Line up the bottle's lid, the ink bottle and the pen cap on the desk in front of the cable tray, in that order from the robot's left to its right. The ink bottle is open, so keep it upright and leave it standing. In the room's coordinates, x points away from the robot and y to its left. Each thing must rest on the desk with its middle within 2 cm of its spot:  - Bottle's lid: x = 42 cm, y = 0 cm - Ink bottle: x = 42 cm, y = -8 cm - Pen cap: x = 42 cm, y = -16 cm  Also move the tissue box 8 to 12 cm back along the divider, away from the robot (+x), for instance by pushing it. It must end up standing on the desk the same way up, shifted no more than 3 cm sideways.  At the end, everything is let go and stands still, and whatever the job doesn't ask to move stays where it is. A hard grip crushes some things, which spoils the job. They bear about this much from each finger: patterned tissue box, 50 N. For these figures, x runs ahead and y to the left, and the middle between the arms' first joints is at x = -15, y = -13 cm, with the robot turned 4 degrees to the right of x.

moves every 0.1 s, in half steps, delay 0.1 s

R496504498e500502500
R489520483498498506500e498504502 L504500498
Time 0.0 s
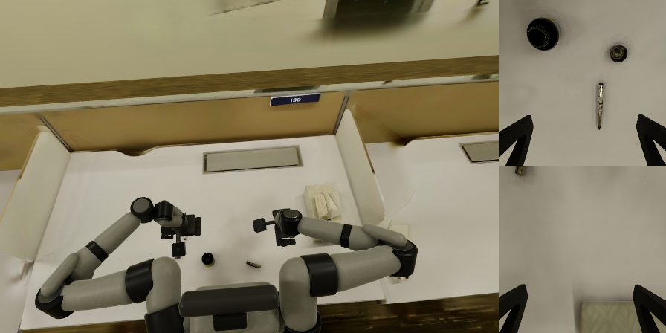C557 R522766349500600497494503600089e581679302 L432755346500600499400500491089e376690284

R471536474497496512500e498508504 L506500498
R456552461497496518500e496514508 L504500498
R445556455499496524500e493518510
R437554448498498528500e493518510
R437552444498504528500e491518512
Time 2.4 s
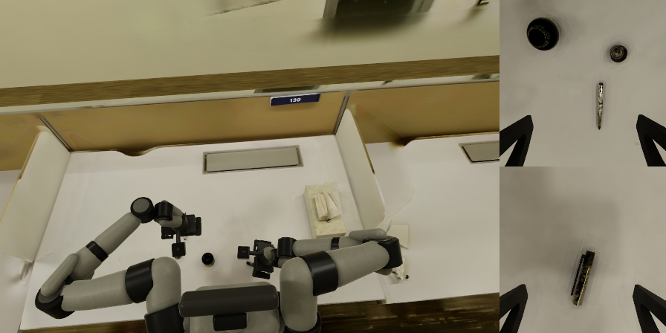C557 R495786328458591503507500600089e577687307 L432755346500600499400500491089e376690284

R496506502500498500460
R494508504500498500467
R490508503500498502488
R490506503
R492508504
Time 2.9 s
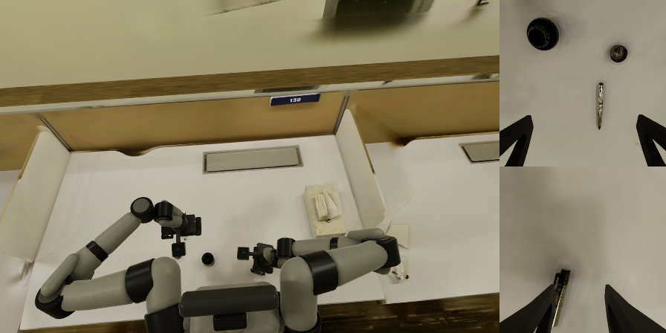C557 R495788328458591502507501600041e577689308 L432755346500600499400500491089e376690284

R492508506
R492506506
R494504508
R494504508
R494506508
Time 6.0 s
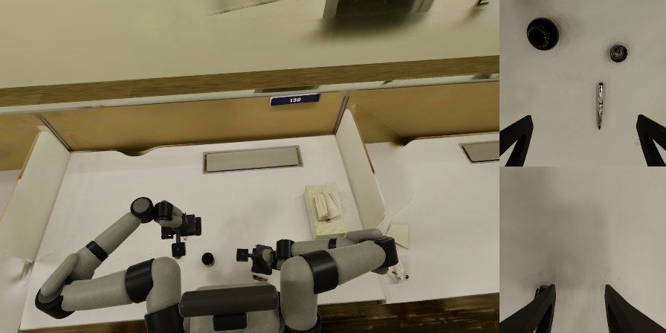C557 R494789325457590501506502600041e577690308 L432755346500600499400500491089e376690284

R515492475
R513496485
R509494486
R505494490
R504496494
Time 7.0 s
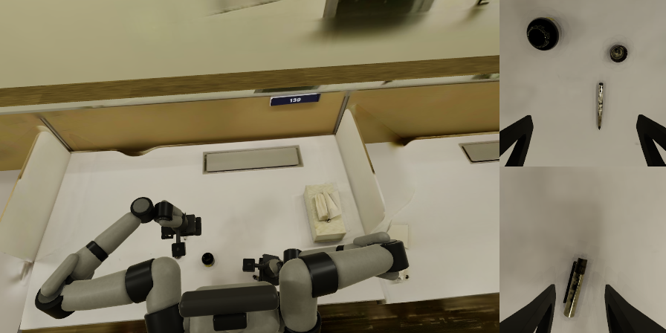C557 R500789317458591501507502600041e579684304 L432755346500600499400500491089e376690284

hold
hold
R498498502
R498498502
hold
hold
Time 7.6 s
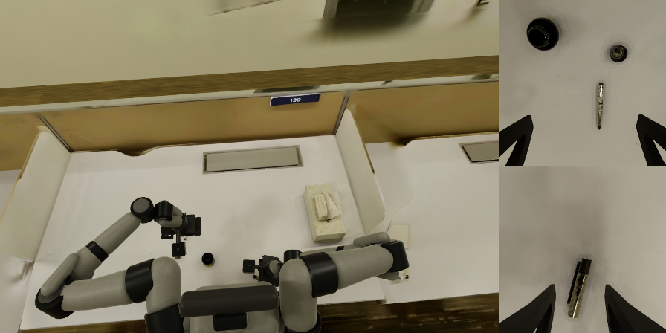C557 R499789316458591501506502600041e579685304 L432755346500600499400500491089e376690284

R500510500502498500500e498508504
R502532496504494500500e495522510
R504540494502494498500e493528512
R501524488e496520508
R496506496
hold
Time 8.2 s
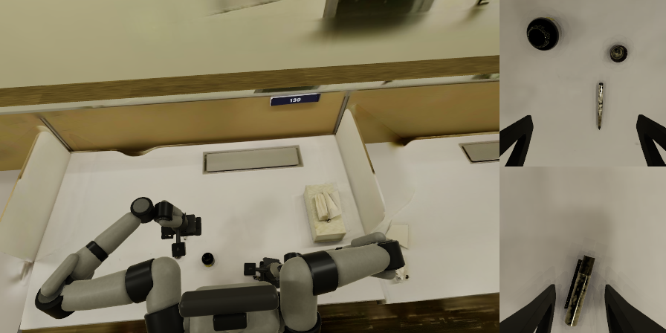C557 R500794316459591501503500600041e578688305 L432755346500600499400500491089e376690284

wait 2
R498504500
R498510500
R500510500500500500465
R502504502500500500465
R500500504500500500479
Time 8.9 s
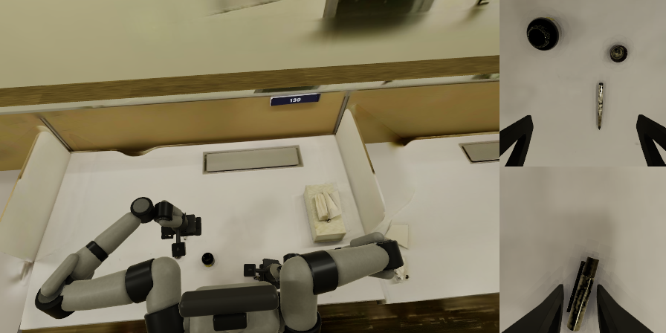C557 R500795315458591501503500600013e578689305 L432755346500600499400500491089e376690284

R502502502500500500494
R500502502500500500494
R502502502500500500494
R500476500
R500450502
R495418512
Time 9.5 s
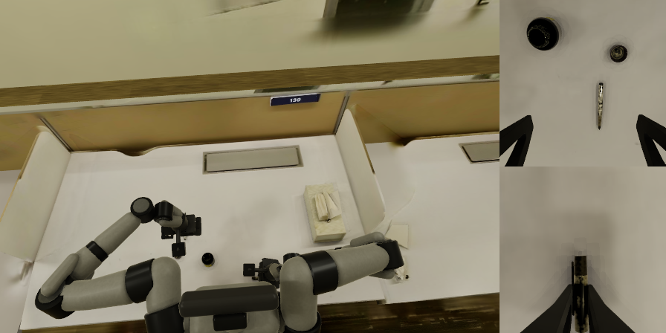C557 R498791316457590502502499600013e578686304 L432755346500600499400500491089e376690284

R503412518
R498410536
R493414550
R491432558
R491450550e486460507
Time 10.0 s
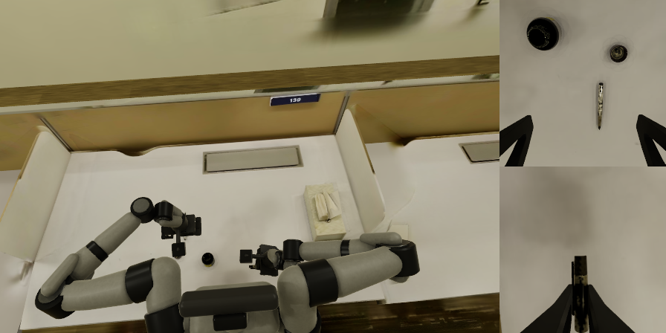C557 R497770325458591502502499600013e579673300 L432755346500600499400500491089e376690284

R497476522e488472507
R499490510
R496500494
R496502492
R496500494
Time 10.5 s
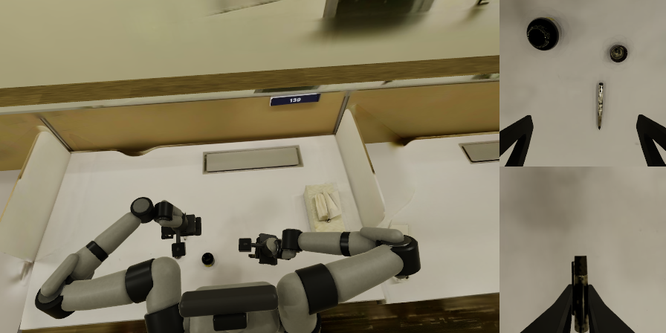C557 R497767329459591503503498600013e578668300 L432755346500600499400500491089e376690284

R498500494
R498500496
hold
hold
R502504508502500498490e498502504
R502512532506496496490e495510518
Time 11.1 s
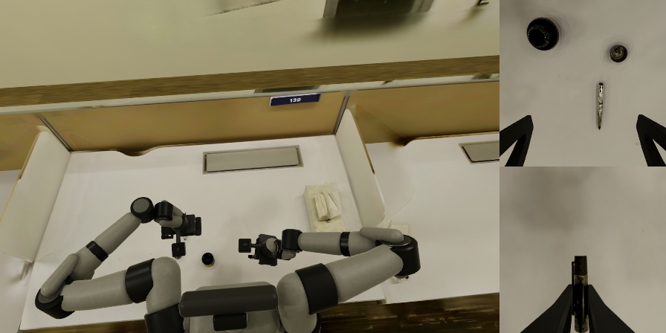C557 R496767329458591502503499600013e577670302 L432755346500600499400500491089e376690284

R504522570512494493490e488524537
R500528610519492489490e481538555
R488528640523492487490e470550568
R471526657523496489490e462562576
R454520672524500493490e449574577
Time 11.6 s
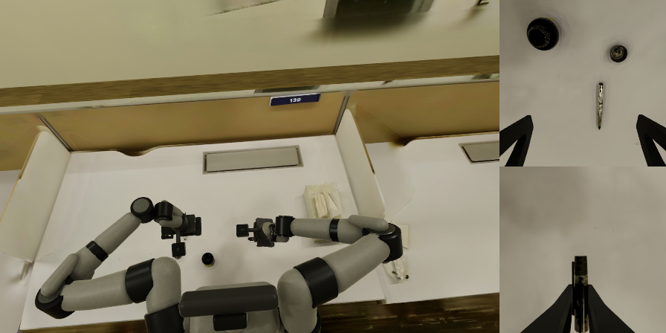C557 R495774357466593513498485599013e571679313 L432755346500600499400500491089e376690284

R440510679522506497490e440582575
R434504676518514501490e430588568
R432502666514522507490e422592560
R437506645505530510490e417592547
R449518619497536514490e414588537
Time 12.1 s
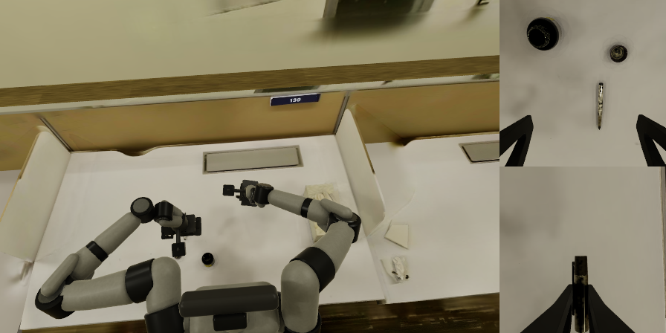C557 R482774402469589533514470594013e555698329 L432755346500600499400500491089e376690284

R459530590489538515490e414580525
R470546560481538517490e419572515
R478558533475536517490e425562508
R483564509473532514490e434550502
R484560493475526513490e444538499
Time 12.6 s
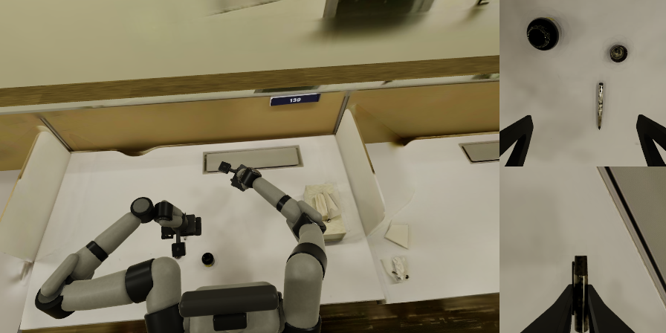C557 R476784418467590529547489588013e536714334 L432755346500600499400500491089e376690284

R485548487479518509490e458528498
R492530492488512505490e474516498
R498512498496506502490e490506499
R504502504
R506498504
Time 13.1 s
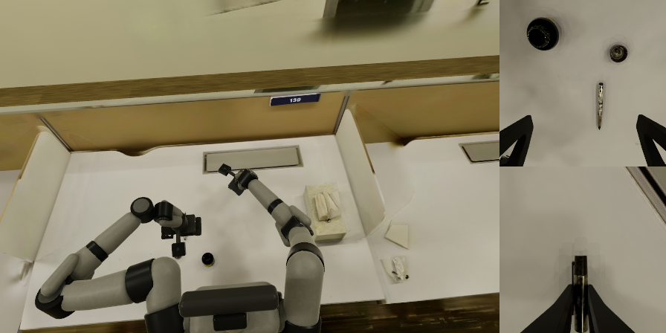C557 R473791415465591523554500584013e530719334 L432755346500600499400500491089e376690284

R508498504
R508498504
R508498504
R506498504
R502500502
R502500502
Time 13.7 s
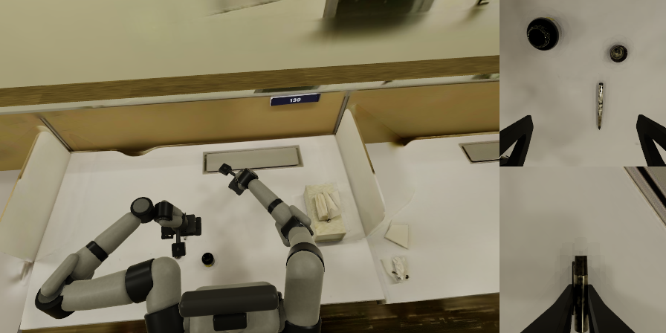C557 R474791416465591523554500584013e529719334 L432755346500600499400500491089e376690284

hold
R502508500
R500514500
R502518500
R500518500
R498514502
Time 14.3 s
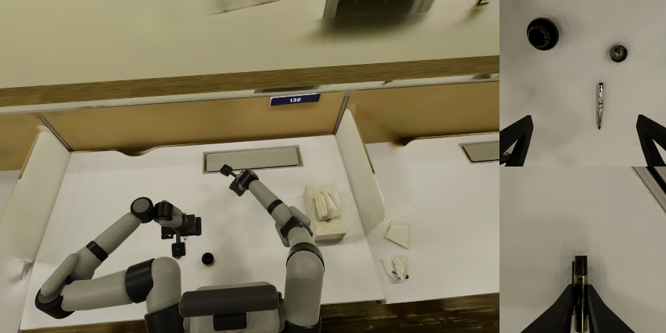C557 R474794415465591523555500583013e529720334 L432755346500600499400500491089e376690284

R498512502
R498508502
R500504502
R500502504500498500514
R500500504500498500510
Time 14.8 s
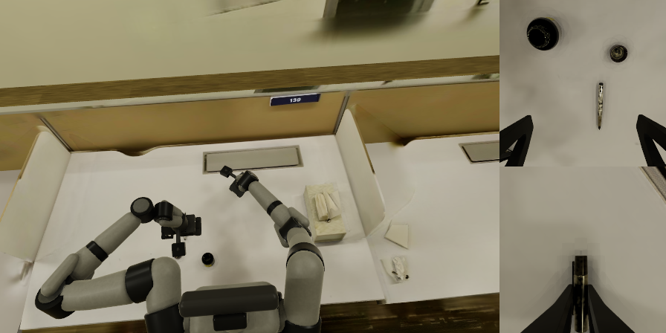C557 R474795415465591523555500583014e529720334 L432755346500600499400500491089e376690284

R500480502500500500508
R496460498
R500432496
R514422495
R527426482500498498540
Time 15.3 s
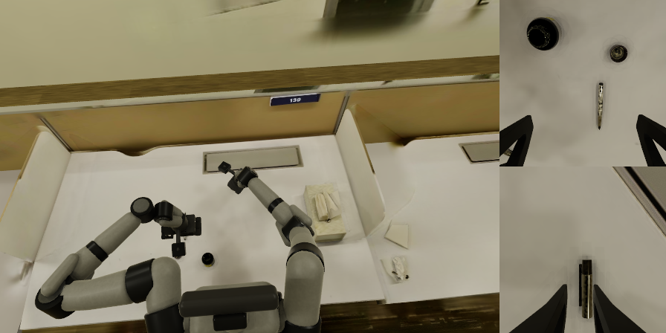C557 R473783415463590523556501583022e533719334 L432755346500600499400500491089e376690284

R532432470500498498540
R538452468500498496534
R538468470500500496515
R523488481500500496506
R510500495
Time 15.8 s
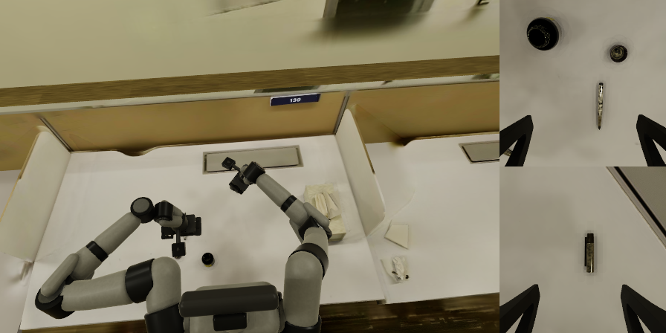C557 R479770409464590524554500584069e543716332 L432755346500600499400500491089e376690284

R506508498
R502506498
R502506498
R502506498
R502506498
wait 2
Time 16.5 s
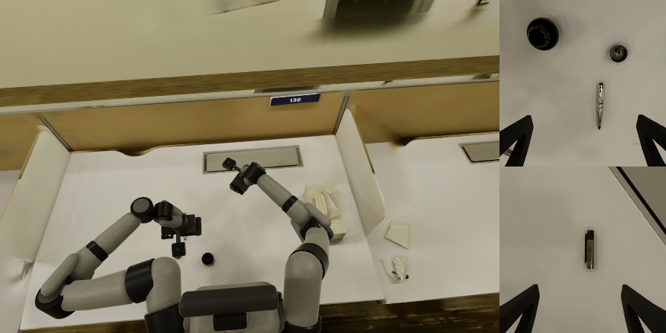C557 R480771408464591523554500584069e545716332 L432755346500600499400500491089e376690284

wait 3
R504500502502500498500e502500500
R515498511508496494500e510496497
R529494522519490489500e520490495
R544484531527486482500e533484492
R554476535535480476500e541478488
R558466539542472472500e549470485
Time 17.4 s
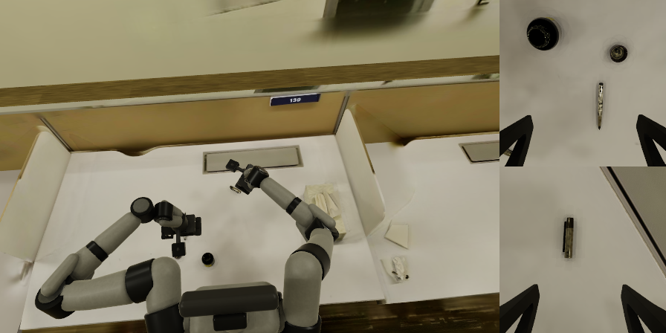C557 R488770413473589536545479587069e550713329 L432755346500600499400500491089e376690284

R562466530542466466500e557464479
R565464520542460462500e562458474
R558460505540454460500e564452468
R555464487536448458500e566446462
R550472465531442454500e565440456
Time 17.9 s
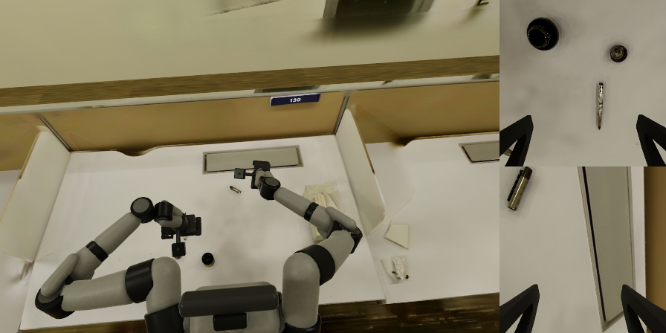C557 R502763416482578560498439579069e565703322 L432755346500600499400500491089e376690284

R547484443525440451500e563434448
R547494421519438451500e558430441
R548504403511438453500e554428435
R553512387505440452500e546426431
R555516373499442454500e538426426
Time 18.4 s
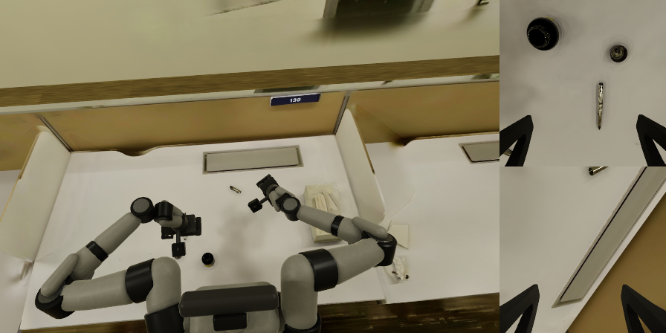C557 R512764394479577560434444549069e578687308 L432755346500600499400500491089e376690284

R558518363493446455500e531428422
R562518361490452457500e523430421
R564516361488456461500e515434421
R560510365486460465500e509438422
R555502379488466467500e502444426
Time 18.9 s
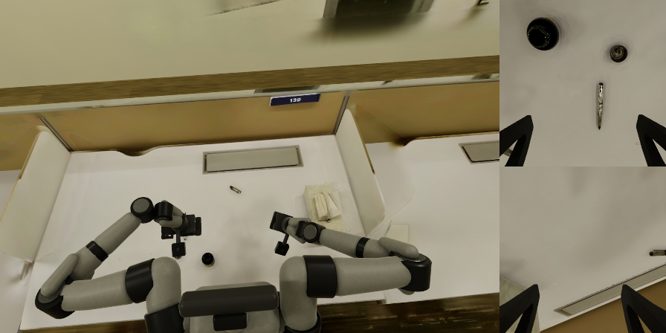C557 R526771356485589543404476515069e584672289 L432755346500600499400500491089e376690284

R548498391488470471500e496452432
R544496404489474475500e493460440
R538492424491480477500e491466447
R526492439493486484500e492474457
R516490463497490488500e494482470
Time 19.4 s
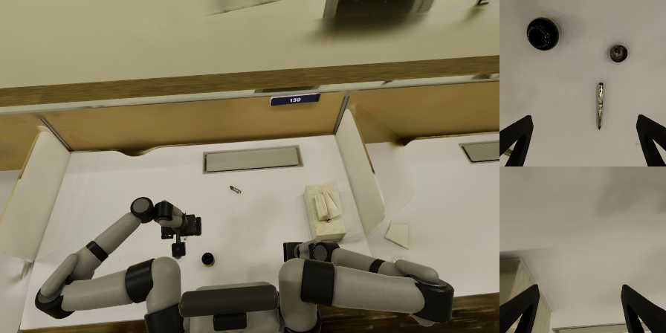C557 R535772331495595530400496496069e583662275 L432755346500600499400500491089e376690284

R511492481498494492500e497488482
R506494496500496496500e498494492
R502496504
R500496504
R500496504
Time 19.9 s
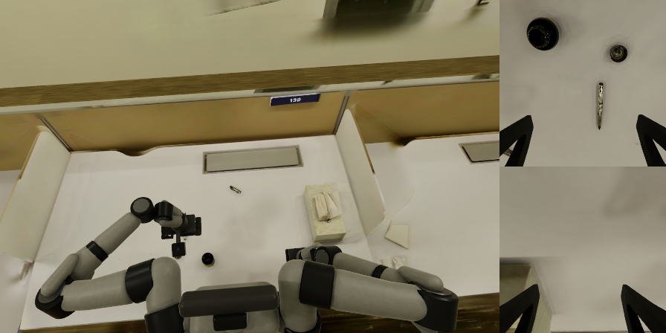C557 R537771328497596529400499494069e582660272 L432755346500600499400500491089e376690284

R502496504
R500496506
R498498504
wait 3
R516504507
R533510514
R549516521
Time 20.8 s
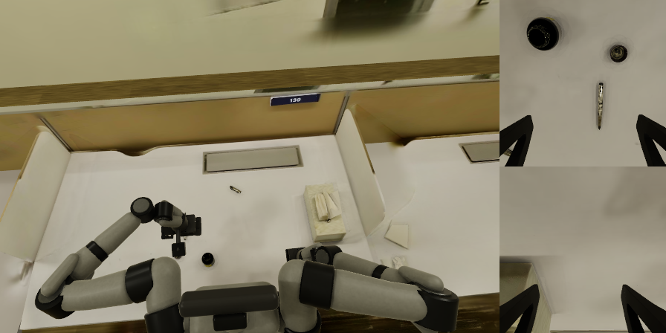C557 R539771330497596529400500493069e582660272 L432755346500600499400500491089e376690284

R551520519
R553522519
R555522521
R559522523
R559524521500500500500
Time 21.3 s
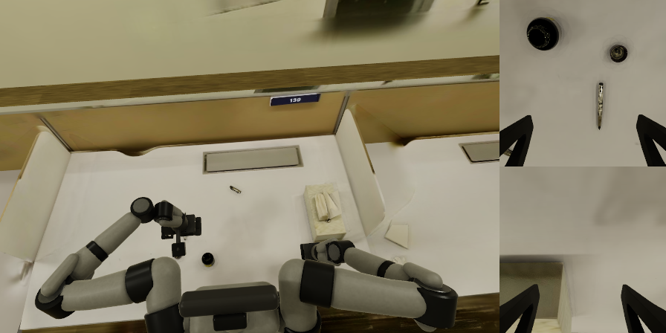C557 R554776336498595530400500494069e583661274 L432755346500600499400500491089e376690284

R557524521
R549522521
R529514514
R523512511
R523512511
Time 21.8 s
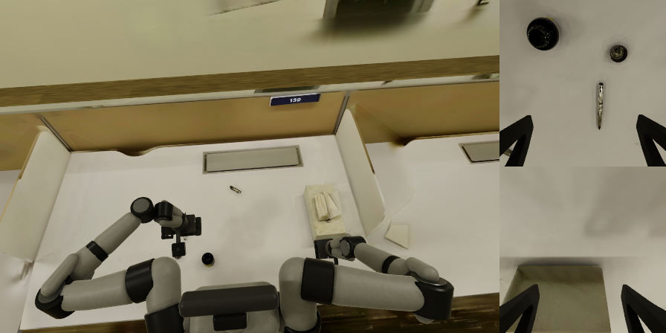C557 R565780339499596529400500494069e584663278 L432755346500600499400500491089e376690284

R529510514
R518510507
R512508509
R512506509
R512506507
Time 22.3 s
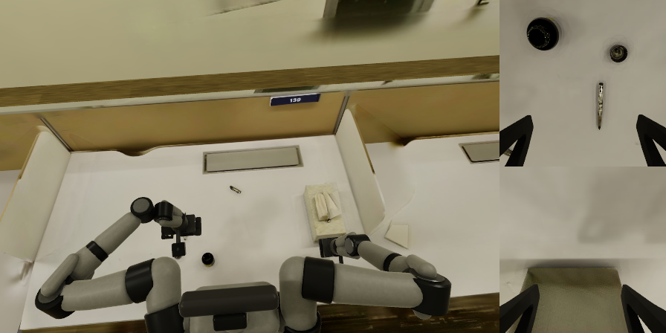C557 R571782341499596529400501494069e584664280 L432755346500600499400500491089e376690284

R510506507
R508506504
R508504506
R508504506
R506504504
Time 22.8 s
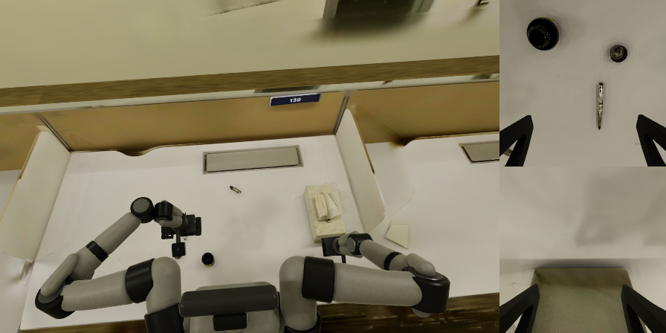C557 R573783342499596529400501494069e584665280 L432755346500600499400500491089e376690284

R500502504
hold
hold
hold
hold
hold
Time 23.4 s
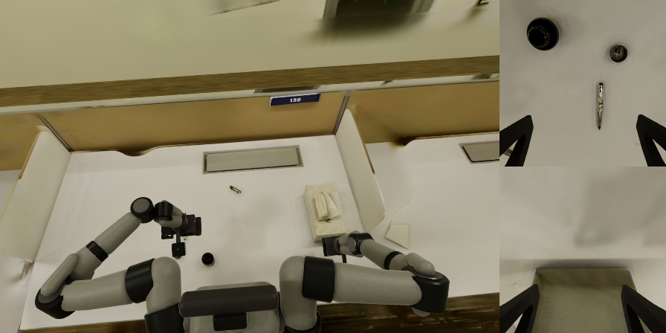C557 R573783342499596529400501494069e584666281 L432755346500600499400500491089e376690284

hold
R501500516500498498500
R500502530500496500500
R498500538
R494504530
R492504540
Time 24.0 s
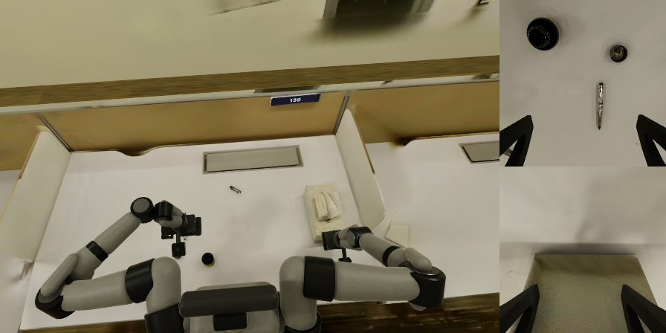C557 R574783350498595530400501491069e585668285 L432755346500600499400500491089e376690284

R491502554
R490498568
R488500565
R491500558
R491502544
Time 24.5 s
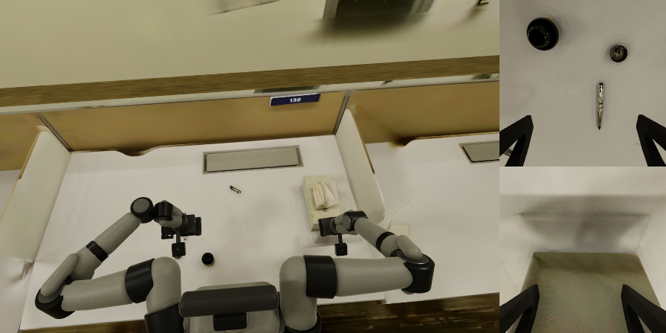C557 R573783364498595530400500491069e584673293 L432755346500600499400500491089e376690284

R492502536
R495502520
R495502518
R497502518
R497500522
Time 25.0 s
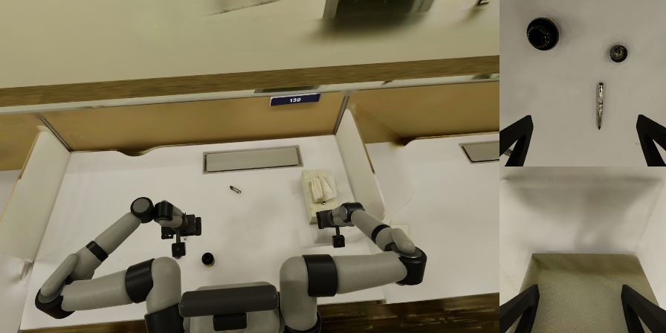C557 R572783371498596530400500491069e583676297 L432755346500600499400500491089e376690284

R495498518
R497498512
R497500512
R497500512
R497498512
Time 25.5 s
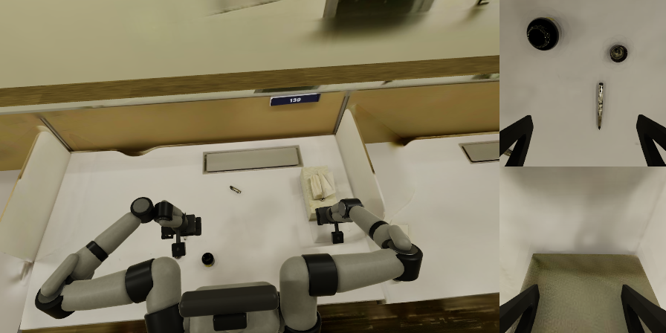C557 R572783374498595530400501491069e583678300 L432755346500600499400500491089e376690284

R497498512
R498498508
R498498504
hold
hold
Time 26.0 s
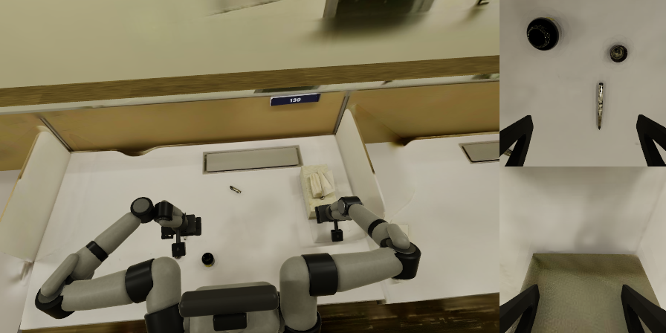C557 R572783375498595530400501491069e583677299 L432755346500600499400500491089e376690284

R499490490
R501482478
R502462460
R517444447
R519446451
R516456463
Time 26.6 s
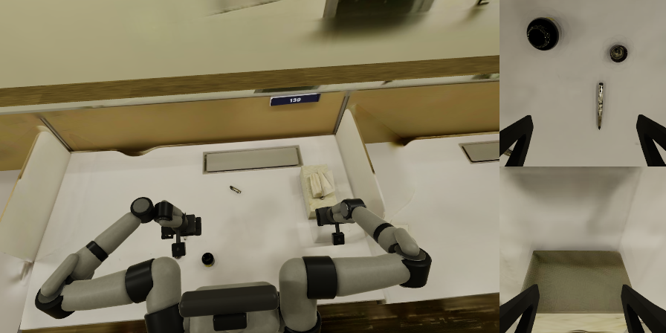C557 R570774368496595531400499490069e584671294 L432755346500600499400500491089e376690284

R509480475
R505496484
R505504490
R503504490
R502502492
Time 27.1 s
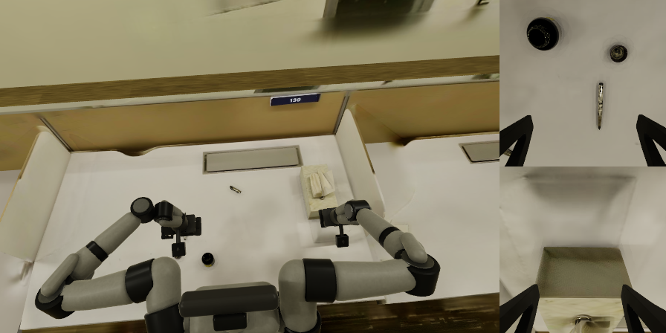C557 R572771366497595530400500491069e584668290 L432755346500600499400500491089e376690284

R502500496
hold
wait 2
L494518502496494498500e500504500
L478564501484476491500e502514500
L456620491475456489500e504526500
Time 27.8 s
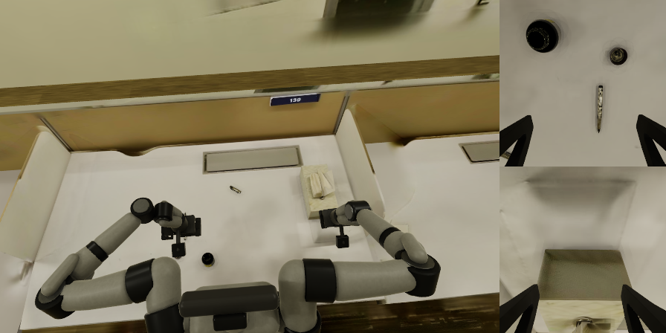C557 R572771365497595530400500491069e584667289 L431760345503600494401502485089e376691284

L441652473470450492500e506532500
L445648453472458496500e506530500
L460604460482472499500e506522500
L487540487494488500500e502510500
L502504506
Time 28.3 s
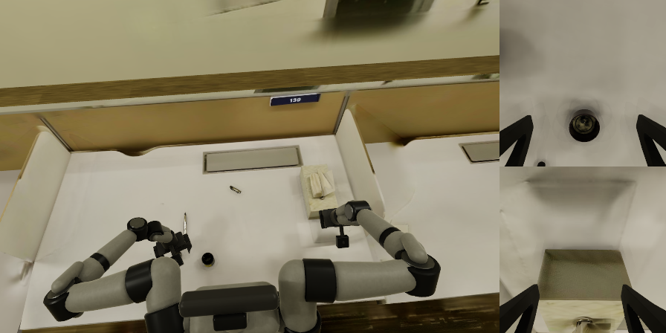C557 R572771365497595530400500491069e584667289 L419790336510596475411498455089e377696284

L504496508
L502498506
L502498506
L502498506
L500498504
hold
